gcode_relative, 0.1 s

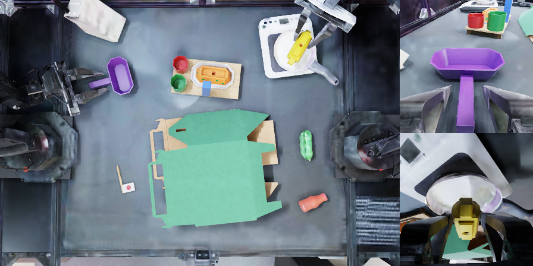R 285 -271 91, -50 29 -82, -52 -85 2, 35. L 190 297 19, 28 -90 -33, -95 -30 0, 39. Camera 2 4 852, 4 1 -100, 0 -100 -1

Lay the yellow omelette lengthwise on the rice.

T1 G91 G1 X0.5 Y0.1 Z0.5 A0.0 B0.0 C0.0 S25.5
T2 G91 G1 X0.0 Y0.0 Z0.0 A0.0 B0.0 C0.0 S40.5
